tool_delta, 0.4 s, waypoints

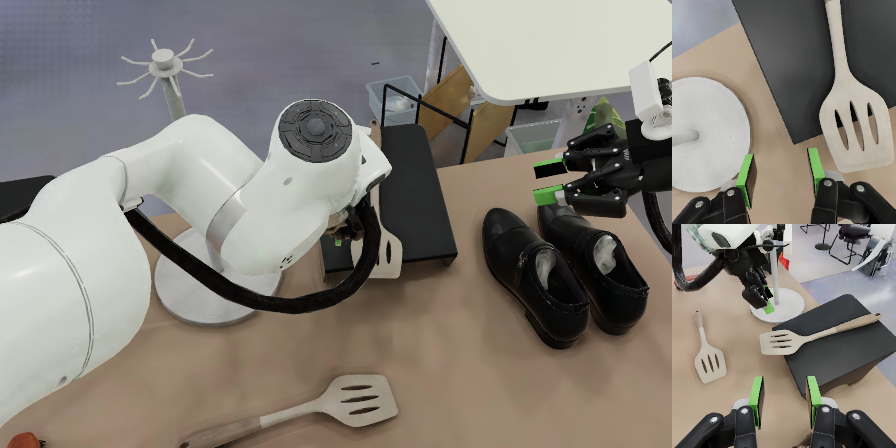R 262 580 556, -86 47 18, 19 -1 98, 42. L -25 702 571, -2 92 39, 99 7 -11, 50. Camera 857, 0 76 64, 100 0 0

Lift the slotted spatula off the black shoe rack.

R527511456517520495499 L593580508503492488501
